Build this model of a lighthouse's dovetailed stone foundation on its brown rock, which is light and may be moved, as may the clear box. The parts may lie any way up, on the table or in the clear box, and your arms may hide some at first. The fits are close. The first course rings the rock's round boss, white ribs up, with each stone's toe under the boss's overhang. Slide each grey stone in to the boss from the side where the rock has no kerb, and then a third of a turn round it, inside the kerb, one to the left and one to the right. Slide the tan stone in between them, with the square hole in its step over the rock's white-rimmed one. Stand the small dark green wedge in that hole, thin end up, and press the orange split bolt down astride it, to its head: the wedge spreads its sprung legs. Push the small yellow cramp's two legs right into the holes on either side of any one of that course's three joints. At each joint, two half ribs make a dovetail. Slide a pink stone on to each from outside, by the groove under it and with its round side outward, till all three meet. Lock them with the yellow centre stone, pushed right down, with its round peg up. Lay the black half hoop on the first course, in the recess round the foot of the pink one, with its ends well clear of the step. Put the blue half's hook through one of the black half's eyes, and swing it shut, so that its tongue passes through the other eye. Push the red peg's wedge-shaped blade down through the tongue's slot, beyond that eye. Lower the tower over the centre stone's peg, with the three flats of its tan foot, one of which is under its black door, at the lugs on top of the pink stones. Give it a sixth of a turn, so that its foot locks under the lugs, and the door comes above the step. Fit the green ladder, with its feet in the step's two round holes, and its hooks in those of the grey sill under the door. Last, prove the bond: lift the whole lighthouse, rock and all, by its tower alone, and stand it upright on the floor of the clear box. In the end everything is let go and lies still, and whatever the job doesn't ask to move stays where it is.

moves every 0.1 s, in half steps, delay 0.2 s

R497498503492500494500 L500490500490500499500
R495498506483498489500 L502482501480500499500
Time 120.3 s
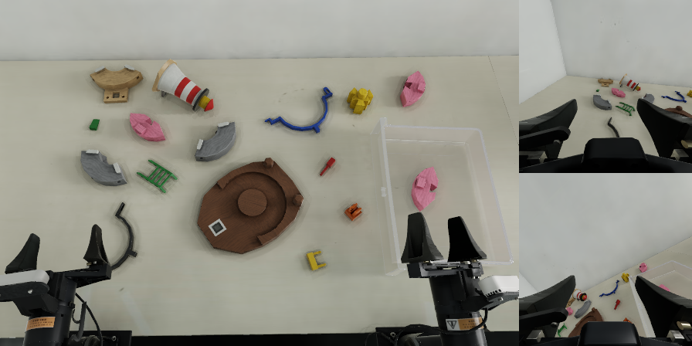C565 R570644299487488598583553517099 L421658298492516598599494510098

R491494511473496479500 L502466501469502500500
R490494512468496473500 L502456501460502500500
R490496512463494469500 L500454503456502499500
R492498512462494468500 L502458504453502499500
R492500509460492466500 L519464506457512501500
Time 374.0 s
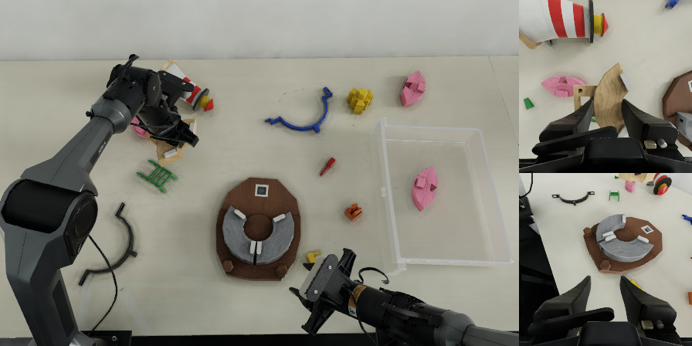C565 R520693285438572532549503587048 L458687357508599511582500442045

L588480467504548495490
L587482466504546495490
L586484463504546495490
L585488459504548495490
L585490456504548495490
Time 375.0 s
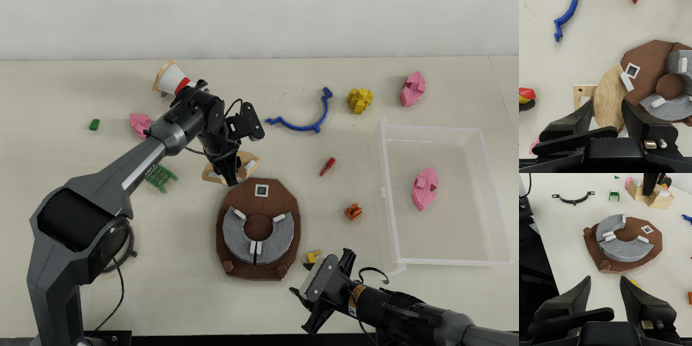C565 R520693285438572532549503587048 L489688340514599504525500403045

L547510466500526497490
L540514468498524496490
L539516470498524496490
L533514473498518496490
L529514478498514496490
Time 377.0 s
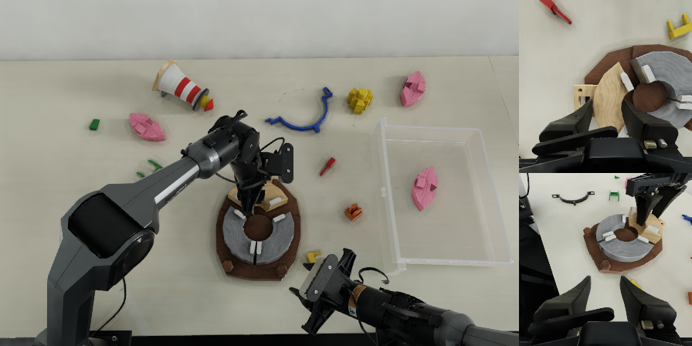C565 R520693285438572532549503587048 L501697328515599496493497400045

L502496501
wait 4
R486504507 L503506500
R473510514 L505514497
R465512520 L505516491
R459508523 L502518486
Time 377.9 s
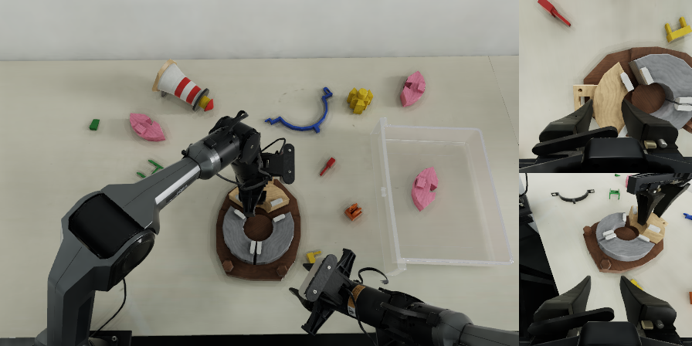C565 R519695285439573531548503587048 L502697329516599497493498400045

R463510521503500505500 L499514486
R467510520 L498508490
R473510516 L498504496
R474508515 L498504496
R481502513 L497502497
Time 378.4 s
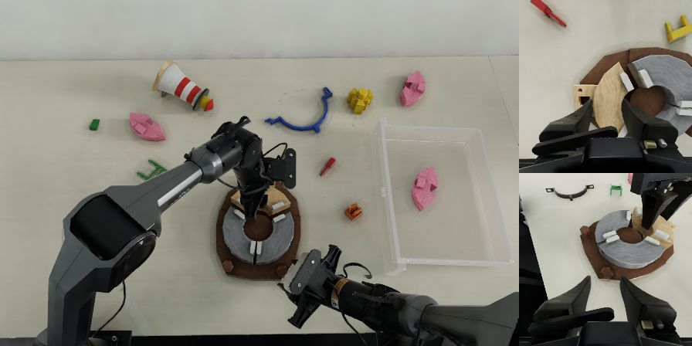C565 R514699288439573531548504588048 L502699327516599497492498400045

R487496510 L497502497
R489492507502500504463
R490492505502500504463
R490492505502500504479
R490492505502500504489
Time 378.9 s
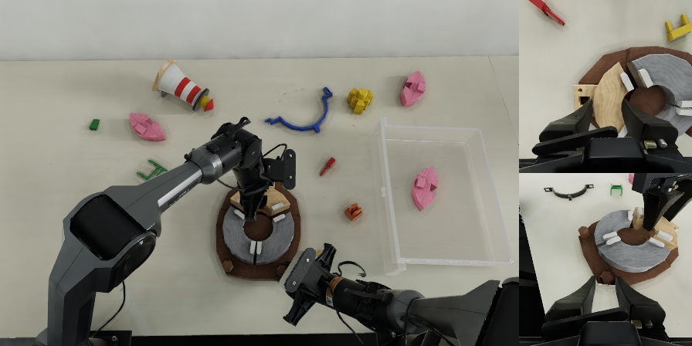C565 R512700289439573531548504587023 L502700327516599496492497400045

R490494505500500503489
R492494503500500503489
R492494503 L499500492
R495494503 L499500486
R495494503 L500500487
R496496502 L500500487
R497496500 L500500487
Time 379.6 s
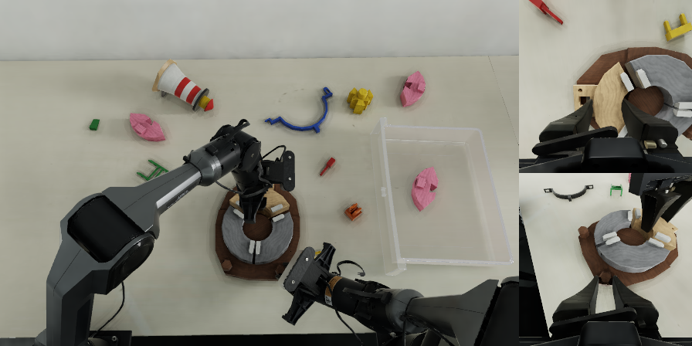C565 R512700289439573531548504587023 L501700325516599496493497400045

R499496502 L499500486
L500500484
L499500486
L500500487
L501500490
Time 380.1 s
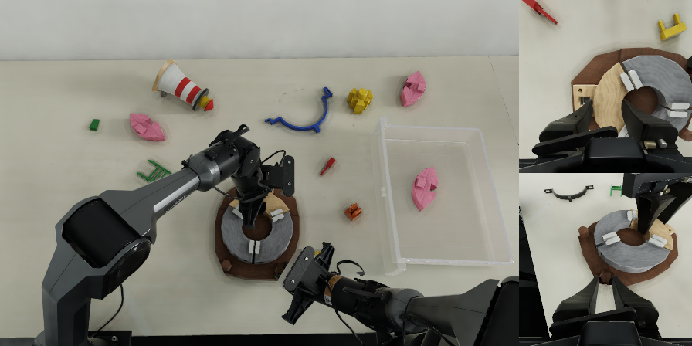C565 R512700289438573530548504588023 L501700323516599497493498400045

L501500493
L501500493
L501500493
L501500493
L501500493
L501500496
L501500496
L501500496
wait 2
L498500499
L496500499
L494500498
L493500496497500500490
L495500493
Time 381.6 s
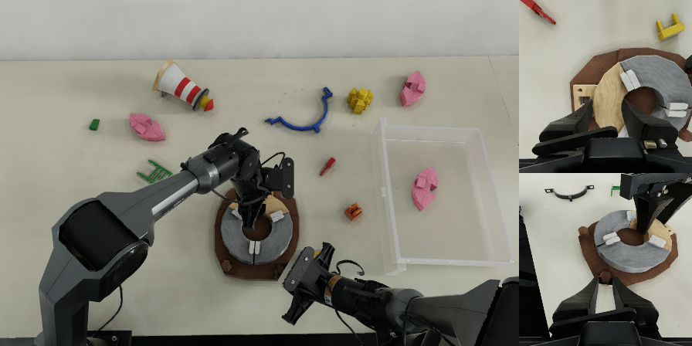C565 R512700289438573530548504588023 L501700322516599497493499400045

L496500489
L497500492
L498500493
L498500493
L498500493
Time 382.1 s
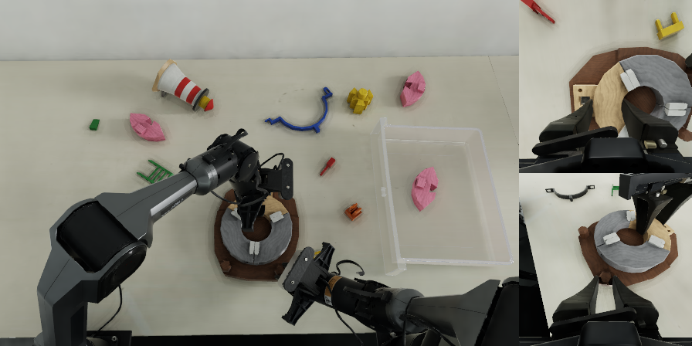C565 R512700289438573530547504588023 L501700322516599497493499400045

L498500493
L498500493
L498500493
L500500494
L500500494
L500500494
L500500494
L498500496
L498500496
L498500496
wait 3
L497500500
L496500502
L496500502500500500517
L497500503502500501517
L498502506502500501510
L497504516
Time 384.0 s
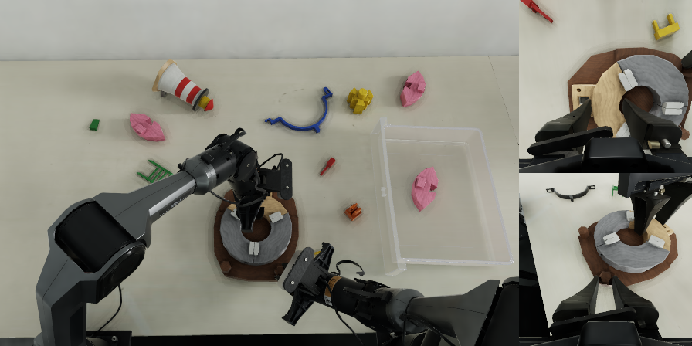C565 R512700289438573530547504588023 L500699320516599495493496400061

L497504516
L497504516
L498504514
L498504514
R500500500500500500520 L495486515
R500500500500500500520 L492468512
R501504496500498497513 L487456515503496500500
R514522483496496489500 L483446520504494498500
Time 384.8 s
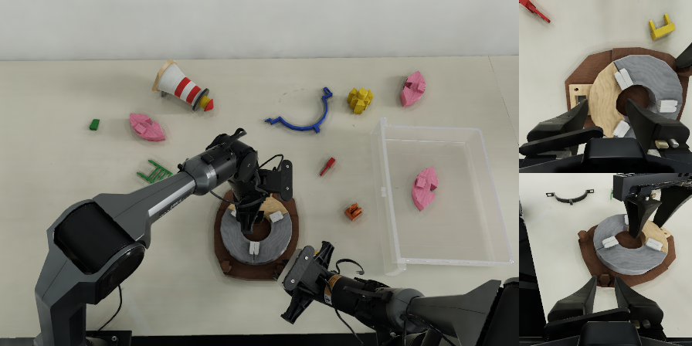C565 R510697291435568533549504587041 L500698320515599495493496400061

R525514477495496488500 L468456544504482498500
R533502473495498488500 L454468566504470498500
R531498476495498490500 L457480563503472500500
R529496478495496490500 L453486565503470500495
R529492478497496492500 L449492566503468500495
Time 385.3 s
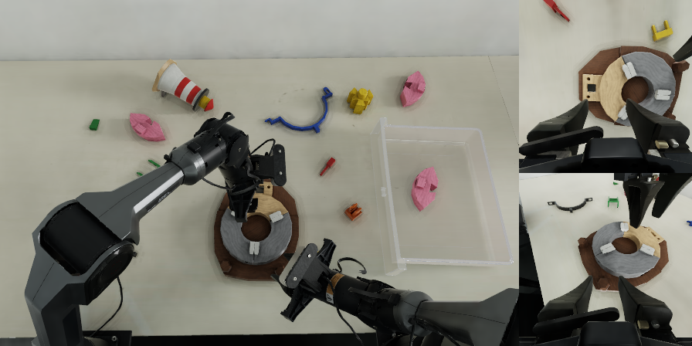C565 R512695290436569534550504587042 L495691327516599497503497400061

R528492477497496492500 L448498564502468501500
R533494492495504490500 L440500567502464501495
R537492506494508492500 L434502568500464500500
R536492513494510492500 L437502562500466500500
R539488531497518492500 L434504562500466500500
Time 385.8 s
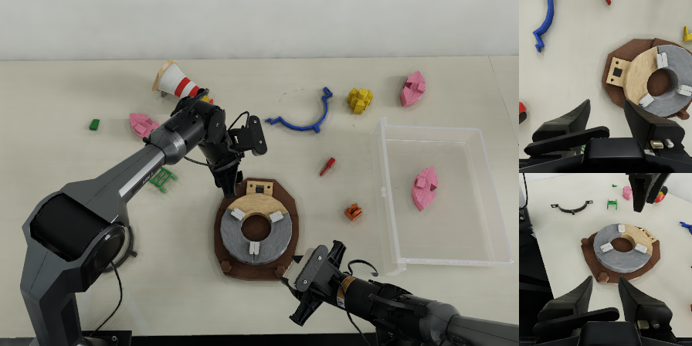C565 R517690289438570534553505585042 L484689339517599502526497403052

R542484549499524489500 L431504562500464500500
R544484553501526490500 L432504558500466500500
R548482554499528489500 L428506557502464501493
R553480555499530489500 L424506556502464501493
R552482553499528489500 L426506553502466501500
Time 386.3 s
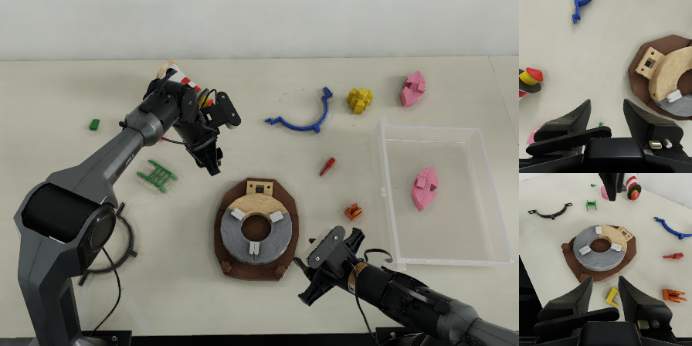C565 R524686299446572544566503575042 L473688349516599505545497411049

R558482549498528490500 L422506552500466500500
R562480548498530490500 L419506549500464500500
R560480543498528490500 L421506546500466500500
R564478539496528489500 L417506545503466500493
R567476536495530490500 L414506542503464500493
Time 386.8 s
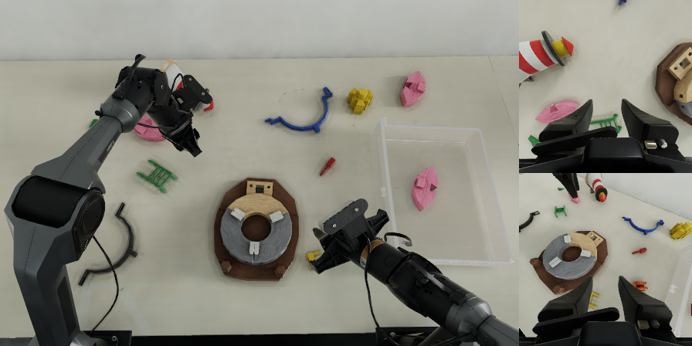C565 R535680310460573555581500559042 L459689359515599508564497423046

R566478533495528490500 L415508541502466501500
R569478527494530492500 L412508538502464501500
R571476524494530492500 L409508536502464501500
R571476521492530494500 L412508533503466500500
R574474515492530494500 L409510530503466500500
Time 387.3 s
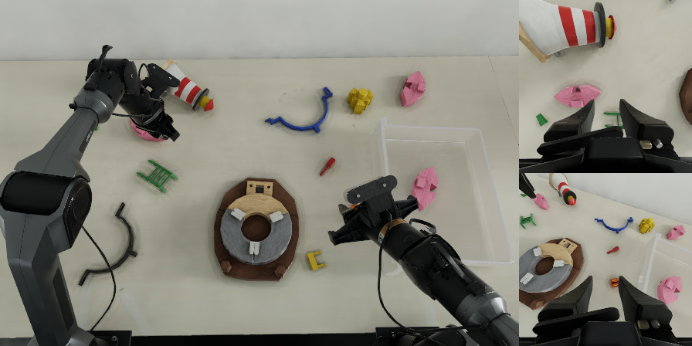C565 R548673318475575561592498540042 L444690366512599512579497439039

R575474511491530495500 L406510527503464500500
R573474507491528495500 L406510527503466500500
R572474501490528497500 L404510526503464500500
R574472497490528497500 L403510525503464500500
R573474494488528498500 L404510520503466500500
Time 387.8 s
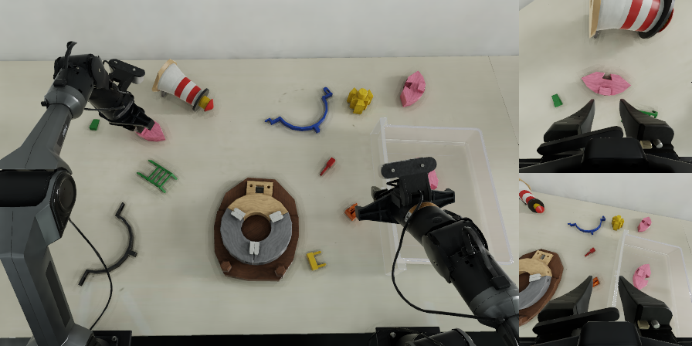C565 R563666322490577563598498518042 L427691370510598514591497458039

R574470487490528499500 L402512516503466500500
R574470481489530501500 L402516511502466501500
R568470479489528501500 L406516509502466501500
R562472474487526502500 L420518508502472501500
R555476473489522504500 L435518508504478501500
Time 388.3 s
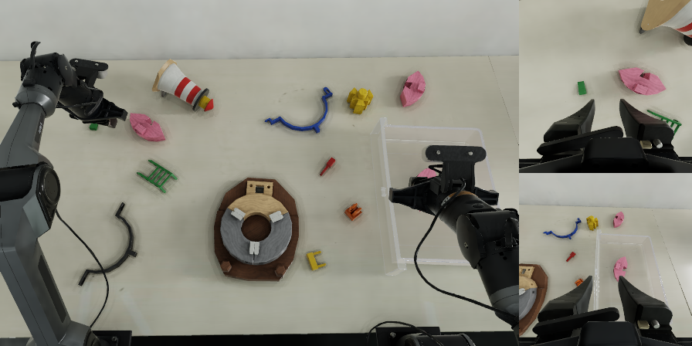C565 R578659321503579561600499496042 L410693373507598517598497480039

R545480472489518504500 L448516508504484501500
R536484476492514503500 L457514510504486501500
R525490480493510502500 L465512510504488501500
R520496480493508502500 L472508511504490501500
R517498483493508502500 L480504512504494501500
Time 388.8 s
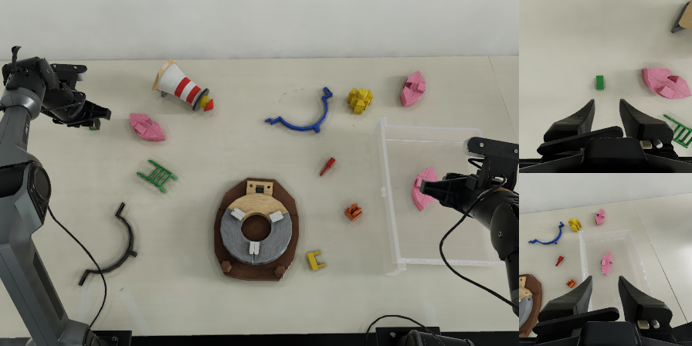C565 R588653317509581557598502481042 L401696373505599516599496489039

R514500483493506502500 L482502511506494502500
R514500483493506502500 L484502510504496501500
R514500483493506502500 L484502510503496503500
R514500483493506502500 L484502510503496503500
R510502485496504502500 L486502507
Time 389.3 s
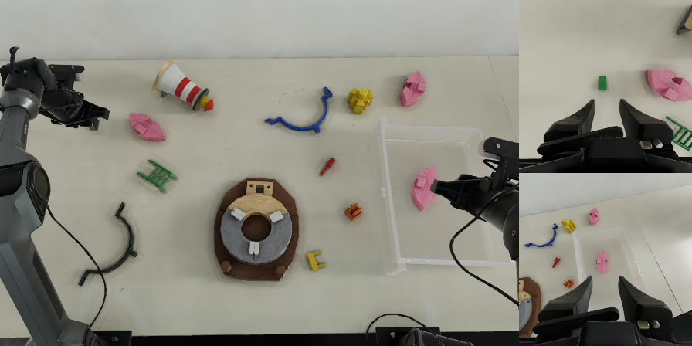C565 R592652315512582555597503475042 L400696374505598517599496491039

R505502488 L490502505
R499504492 L495500503
R498506493494498500500
R498506493494498500500
R498506493494498500500
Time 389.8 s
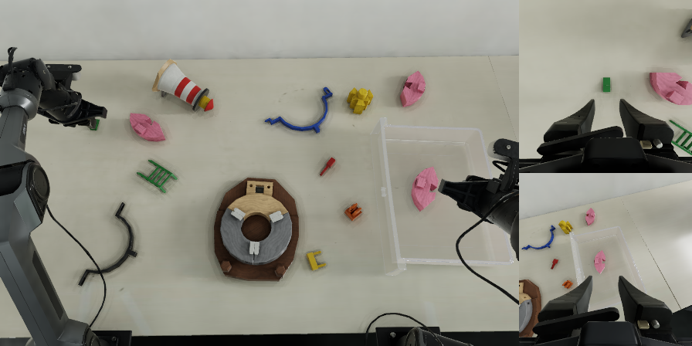C565 R593652314512582555596504473042 L399696374504598518600497492039

R500506494
R500504497
hold
hold
hold
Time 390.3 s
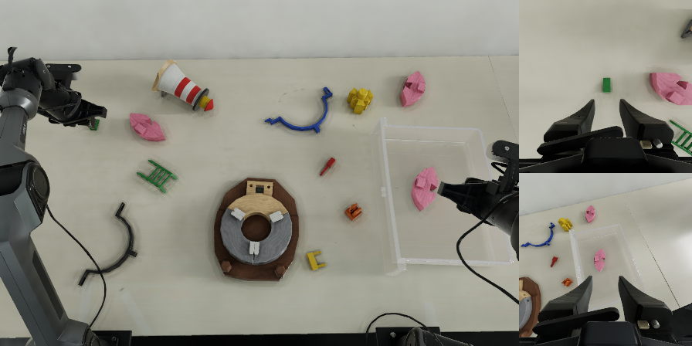C565 R593652313512583554596503474042 L399696374504598518600497492039

L504518511
L504530520
L506536521
L505534515
L508528512
L508522509
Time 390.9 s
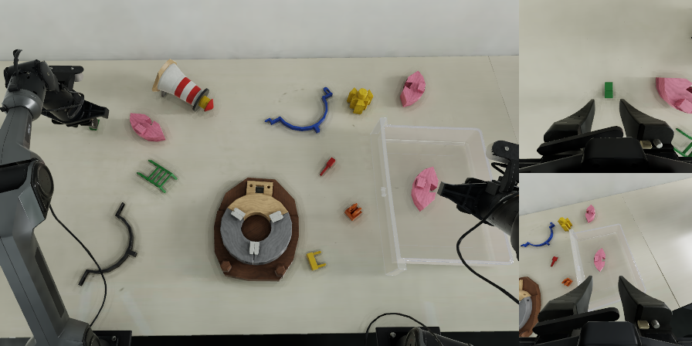C565 R593652313512584554596503474042 L398702377504598518600497493039

L508518509
L506516508
L508516506
L506516505
L506512505
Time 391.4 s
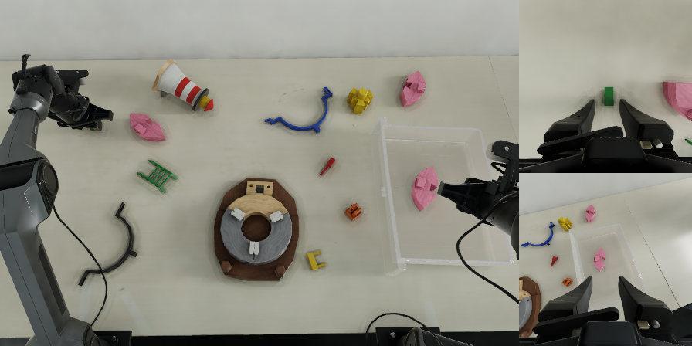C565 R593652313512584554596503474042 L398706378504598518600497493039

L507508504
L506502502
L507500501
L506498502
L506498502501502498468
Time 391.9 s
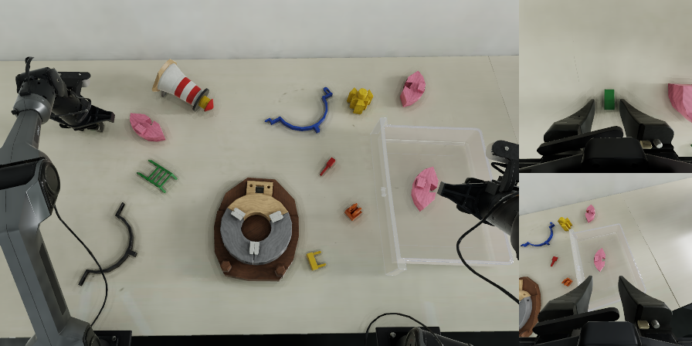C565 R593652313512584554596503474042 L398708379504598518600497493039

L503500500501502498468
L503500500500502500483
L501500498500500500493
L503500497500500500493
L501500498500500500493
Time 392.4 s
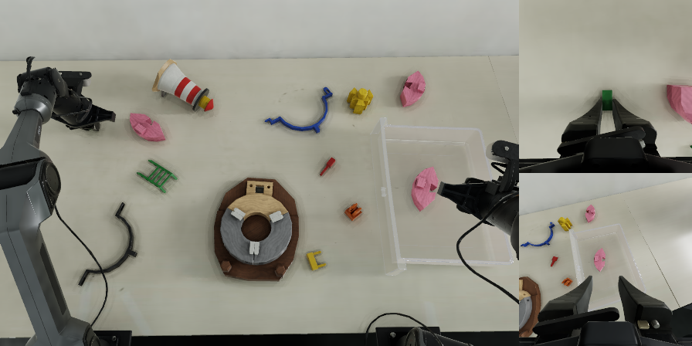C565 R593652313512584554596503474042 L399708379504598519600497493015

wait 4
L503482497
L503462497
L527446502507510504490
L549434510516516506490
L548444515516516506490
R482492511500500506500 L555450516519518506490
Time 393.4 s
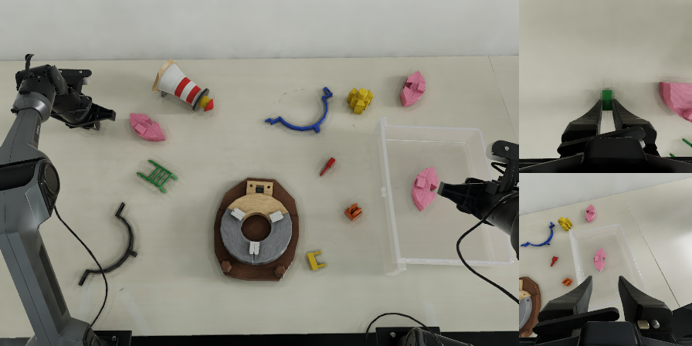C565 R593652313512584554596503474042 L402702379504598521599498490015

R465484525501498514500 L559452511520520507490
R454480532502498520500 L560450509523520507490
R440482536502498525500 L566446509526520506490
R428486538501500530500 L567446505528520508490
R421488540500500531500 L567448502526522506490
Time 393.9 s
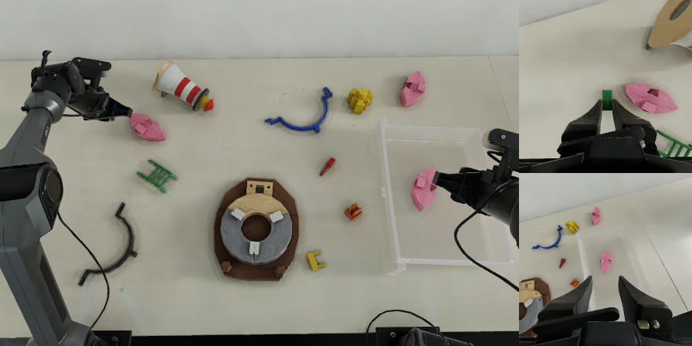C565 R587649318504584555596511476042 L416694380504595532597504476015

R445494527499500523500 L544462504519516506490
R442494524498500524496 L544462501519514506490
R432494524496498526500 L549460495522516505490
R417494529495498530500 L559456490525518505490
R441496520496500523500 L545462496520514504490
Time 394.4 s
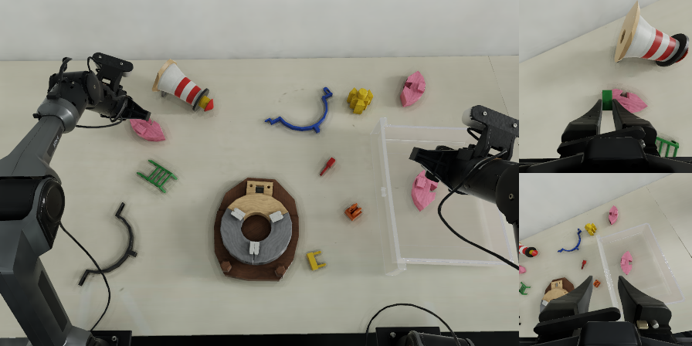C565 R574648325488583554593528477039 L428687378506590544593511466015

R439496516495500522500 L543462492520514504490
R429496516493500523500 L547462485522516505490
R415494519492498528500 L555458479525520505490
R437496512493500520500 L543464490520514504490
R437498509490500521500 L543464487521514503490
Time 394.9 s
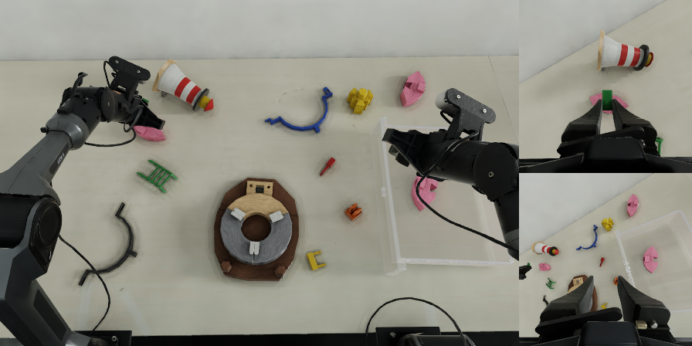C565 R559647330474582551587543477039 L439681373509584554588518456015

R427498506489500522500 L545462478524514502490
R413498507488498526500 L553460469526518504490
R436498504490498521500 L540466481521514503490
R436498501489500519494 L538466480521514503490
R426498500487500521494 L540464471524516502490
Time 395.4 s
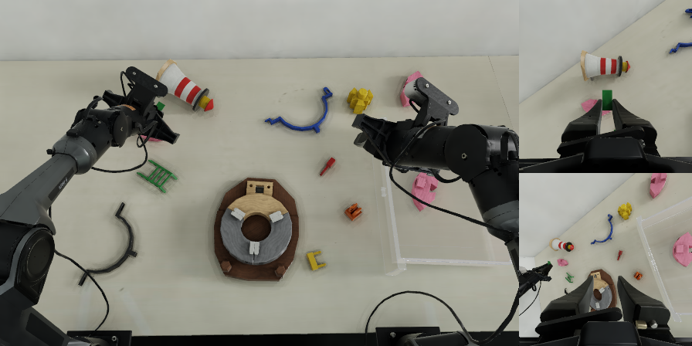C565 R544647333461580545581553475039 L449676367515576563582526450015

R412498498485500524500 L549462461527518502490
R434498497489500517500 L538468474520514501490
R436498495489498517500 L535468472521514500490
R428498491486498520500 L537468463523514498490
R414498490483498523500 L542466451527518499490
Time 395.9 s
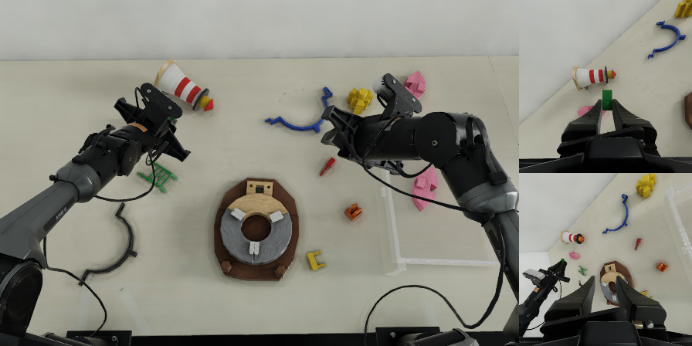C565 R531647333451578539574561471034 L457672360521568570576534444015

R435498490487500515500 L533470468521514500490
R435498487487500515500 L529470467521512500490
R428500483484500515500 L529470457523512498490
R418500482482500518500 L534470445527514496490
R438498486485500514500 L524474463521510497490
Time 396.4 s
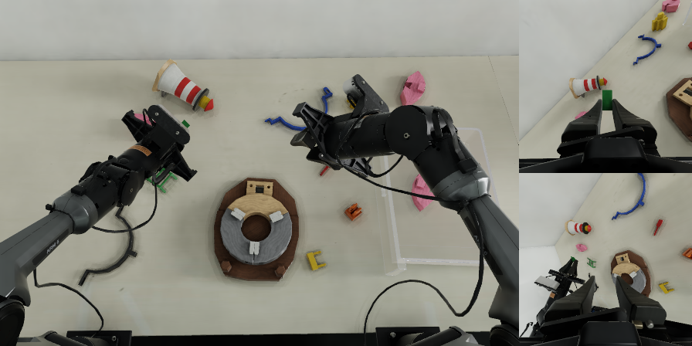C565 R516648331442576530567565466034 L464669349529559575569542441015

R438498484485500514500 L520474462521510497490
R429500479484500515500 L520474452522512495490
R418502472480500517500 L525474440527516496490
R439500479485500514500 L519478459521512497490
R443498480485502511500 L515478458521512497490
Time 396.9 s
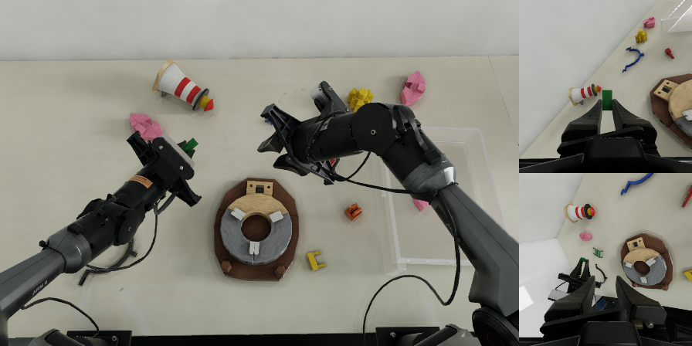C565 R501649327434573520562567458034 L469666337538548579563549440015

R442498479485502511500 L512478455522512495490
R440500478485502511500 L513480451522512495490
R444502479487500510500 L512482458520512496490
R462498486491502508500 L509482474515508497490
R469498490495502506500 L506486481511506496490
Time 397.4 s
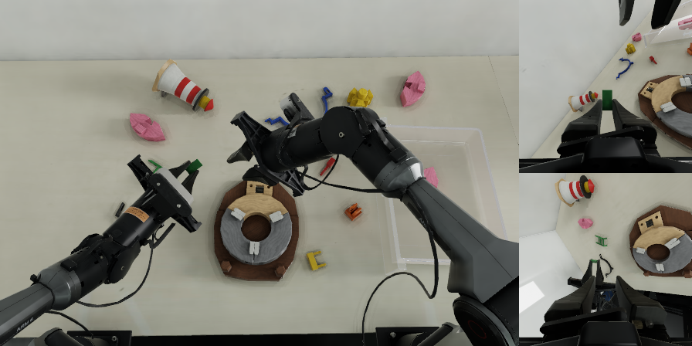C565 R490650322430570511558566452034 L471665326546538581558556441015

R474500491495502506500 L504488483511504496490
R474500494496502505500 L503492484511504496490
R477500493496502505500 L503492487510504498490
R480500493496502505500 L503490490508504497490
R480500493496502505500 L503490490508504497490
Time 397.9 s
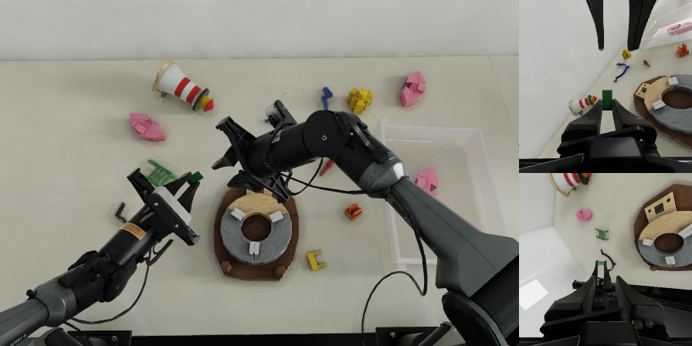C565 R485651320428569508557565449034 L472665322549533581557558442015

R480500493496502505500 L503490490508504497490
R481498494 L505490491507502495490
R487496497 L504490495505502497490
R493494499 L503488500
R496494502 L500488503
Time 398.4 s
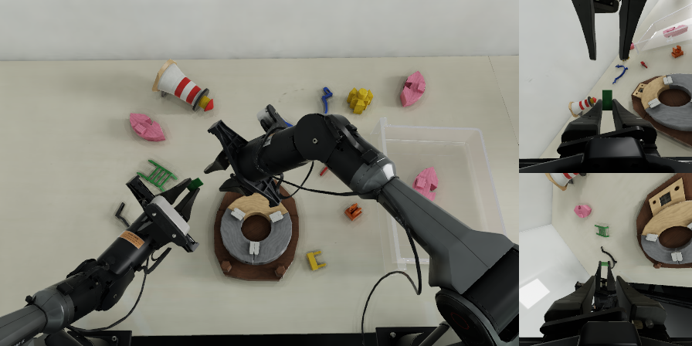C565 R482652319428569507556564448034 L472665319551531580555560442015

R496494502 L500490506
R496496502 L500490506
R497496500 L500490506
L502492504
L502492504
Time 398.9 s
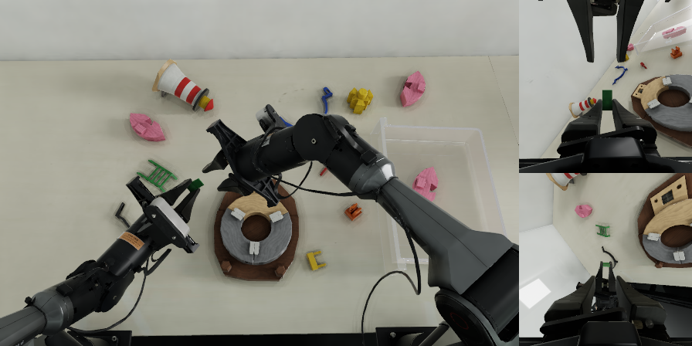C565 R481652319427568507555565447034 L472664319551530580555560442015

L500494503
L502496501
L500496503
L500496503
hold
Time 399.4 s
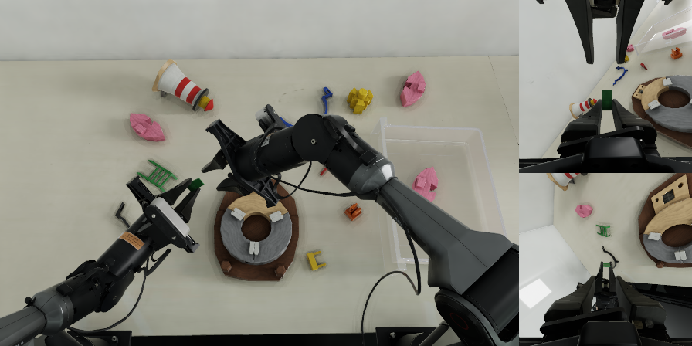C565 R481652319427568508555565447034 L472664319552529581556560443015

hold
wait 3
R492514503
R485528508503502497500
R485528508
R484534507
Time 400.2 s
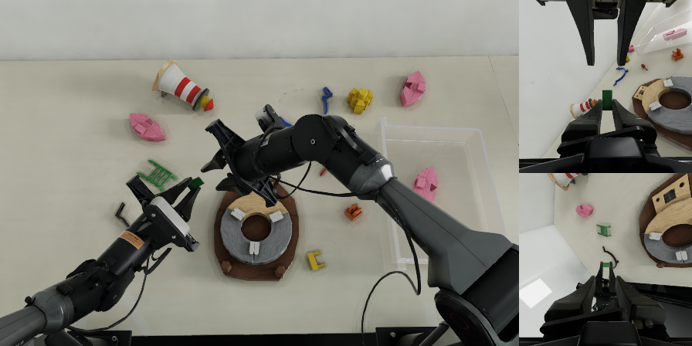C565 R480652319426567509554566448034 L472663320552529581556560443015

R486534507
R489532507
R490528505
R489524504
R487524502
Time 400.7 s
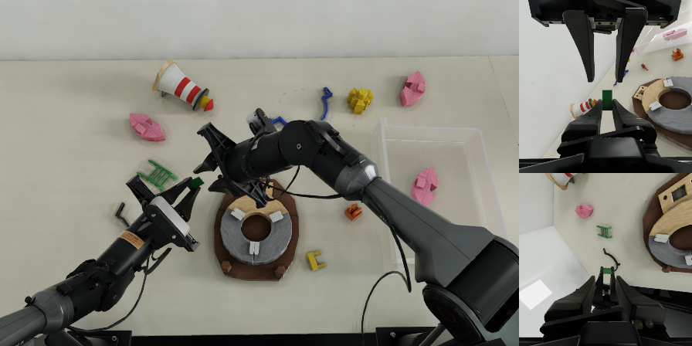C565 R477656320427568509554565447034 L472663320552529581556560443015

R487522502
R489520504
R492516503
R495512503
R496508502
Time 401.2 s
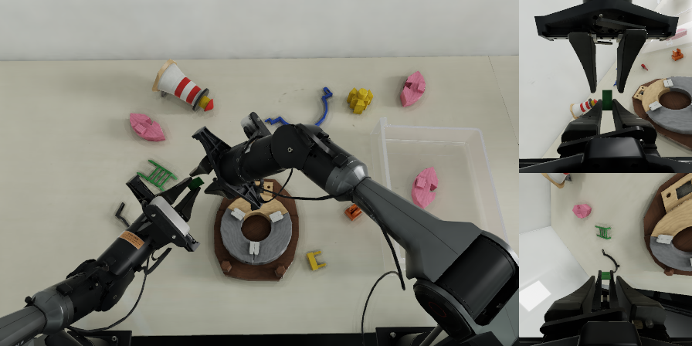C565 R475659320428569509555565447034 L472663320552529581556560443015

R497506503501498498474
R499506502501498498474
R499506502501498498488
R499506502501498498493
R499506502501498498493
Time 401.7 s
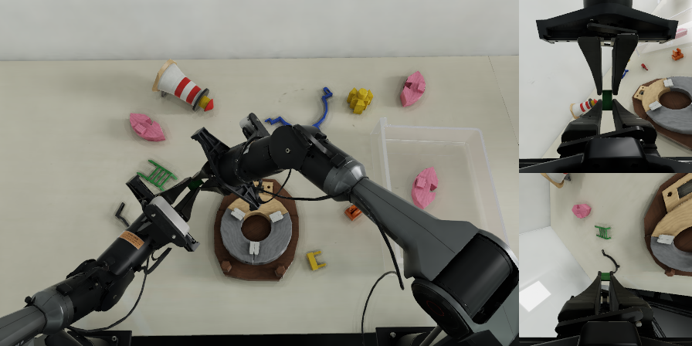C565 R474660320428569509555565447016 L472664320552529581556560443015

R499506502501498498493
R499504502
hold
hold
hold
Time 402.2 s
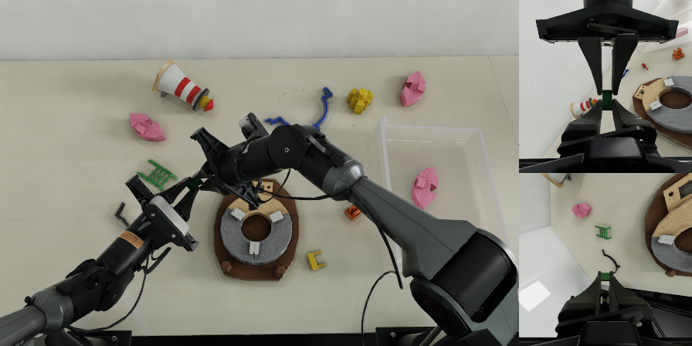C565 R474660321428568509555565447016 L472664320551529581556560443015

hold
L501500498501500498514
L501500498501500498512
L501500498500500500508
R503496500
R503494500
